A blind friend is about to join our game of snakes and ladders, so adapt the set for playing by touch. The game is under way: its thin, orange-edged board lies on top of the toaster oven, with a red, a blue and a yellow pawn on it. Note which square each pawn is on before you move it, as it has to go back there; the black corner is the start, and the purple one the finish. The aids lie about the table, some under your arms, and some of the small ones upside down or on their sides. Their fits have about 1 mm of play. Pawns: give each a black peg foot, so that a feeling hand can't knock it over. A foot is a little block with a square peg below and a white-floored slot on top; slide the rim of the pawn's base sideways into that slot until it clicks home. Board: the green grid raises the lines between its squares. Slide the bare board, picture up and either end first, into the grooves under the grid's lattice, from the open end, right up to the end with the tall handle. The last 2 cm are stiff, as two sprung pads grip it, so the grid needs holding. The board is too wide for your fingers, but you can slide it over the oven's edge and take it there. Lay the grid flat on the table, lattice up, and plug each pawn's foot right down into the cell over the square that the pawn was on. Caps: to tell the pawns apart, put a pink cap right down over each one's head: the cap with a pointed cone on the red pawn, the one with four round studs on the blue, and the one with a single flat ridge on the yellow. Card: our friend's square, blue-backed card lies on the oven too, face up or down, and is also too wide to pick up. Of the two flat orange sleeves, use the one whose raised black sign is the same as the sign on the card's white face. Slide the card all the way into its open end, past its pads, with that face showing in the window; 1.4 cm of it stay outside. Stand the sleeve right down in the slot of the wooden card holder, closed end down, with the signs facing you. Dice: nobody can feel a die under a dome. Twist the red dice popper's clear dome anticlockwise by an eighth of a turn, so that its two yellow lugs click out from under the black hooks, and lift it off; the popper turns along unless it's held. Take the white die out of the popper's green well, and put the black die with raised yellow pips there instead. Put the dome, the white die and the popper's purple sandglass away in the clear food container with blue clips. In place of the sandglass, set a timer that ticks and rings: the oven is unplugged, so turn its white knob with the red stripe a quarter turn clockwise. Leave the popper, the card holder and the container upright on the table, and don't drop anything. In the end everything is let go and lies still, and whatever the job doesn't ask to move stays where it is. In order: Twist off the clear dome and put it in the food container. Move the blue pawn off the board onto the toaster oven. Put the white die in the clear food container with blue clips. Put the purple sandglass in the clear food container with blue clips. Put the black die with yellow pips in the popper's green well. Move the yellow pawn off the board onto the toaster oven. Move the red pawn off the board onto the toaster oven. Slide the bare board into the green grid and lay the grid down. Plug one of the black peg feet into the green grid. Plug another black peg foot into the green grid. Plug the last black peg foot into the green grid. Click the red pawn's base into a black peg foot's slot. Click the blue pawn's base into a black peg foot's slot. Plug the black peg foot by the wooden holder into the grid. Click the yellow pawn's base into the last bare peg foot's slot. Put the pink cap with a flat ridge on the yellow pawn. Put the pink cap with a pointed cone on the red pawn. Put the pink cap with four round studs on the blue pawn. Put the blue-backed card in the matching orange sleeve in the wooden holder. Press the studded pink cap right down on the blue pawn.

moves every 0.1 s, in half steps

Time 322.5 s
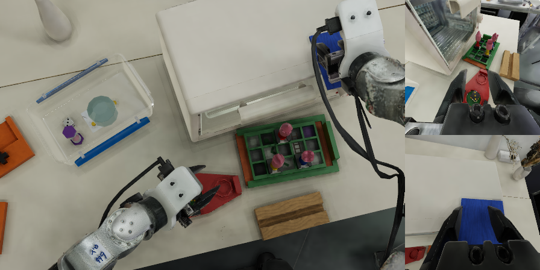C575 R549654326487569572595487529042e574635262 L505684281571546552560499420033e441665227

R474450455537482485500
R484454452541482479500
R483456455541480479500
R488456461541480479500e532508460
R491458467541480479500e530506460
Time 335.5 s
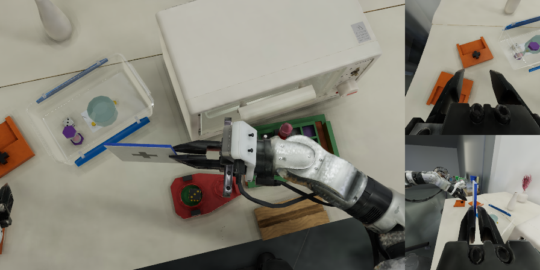C575 R491654284400503507507500600004e572659258 L414689278479567571596501527043e432650204

L498532534504464500500
L500524520502476499500
L500520518503478501500
L498514523505480502500
L503514530506480499500
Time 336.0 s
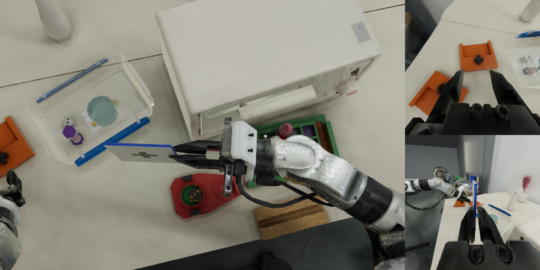C575 R491654284400503507507500600004e572659258 L413694284465564568589500546043e434658210

L500508518504486500500
L500506513504488503500
L501504515504490503500
L503504521505490502500
L500504520505490502500
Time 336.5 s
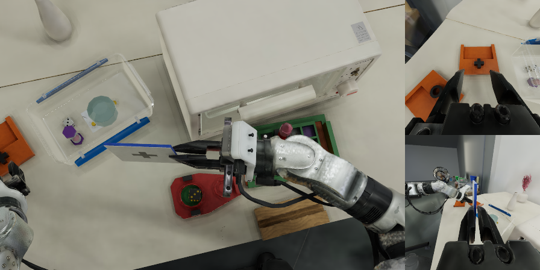C575 R491654284400503507507500600004e572659258 L412696287457562565583499555043e436662213

L501504522505488502500
L502502519504490503500
L504500514
L505498506
L508496507
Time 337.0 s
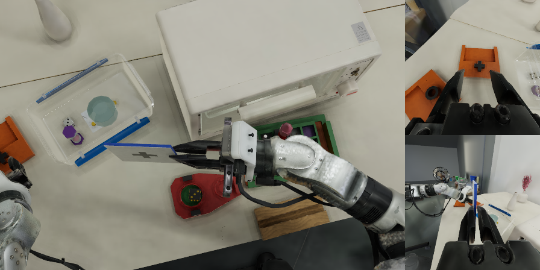C575 R491654284400503507507500600004e572659258 L411697289452561563580500561043e437664216

L509496509
L508496507
L506496504
L504498503
hold
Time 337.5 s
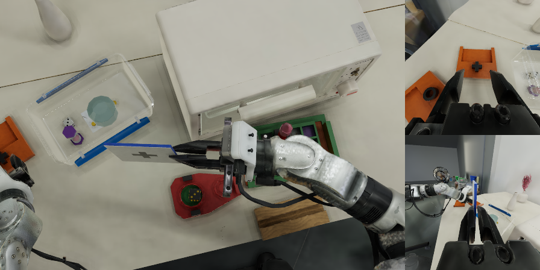C575 R491654284400503507507500600004e572659258 L412696290453560564580500560043e437664216

hold
hold
L493510508
L489520514500502500500
L485526516
L485524511
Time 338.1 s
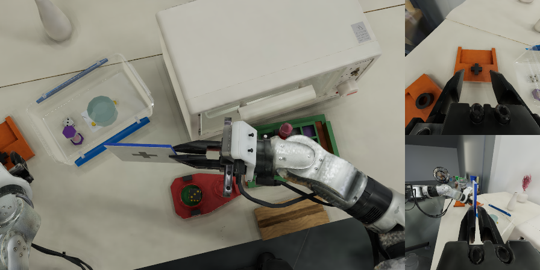C575 R491654284400503507507500600004e572659258 L411699292453560565581499559043e438665218

L490516507
L492512506
L493510508
L492512511
L491512509
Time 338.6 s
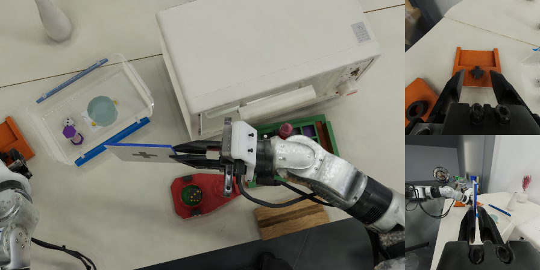C575 R491654284400503507507500600004e572659258 L409701294453560565581499559043e439665221

L491514509
L494508505
L496506502
hold
L500500500500502500460
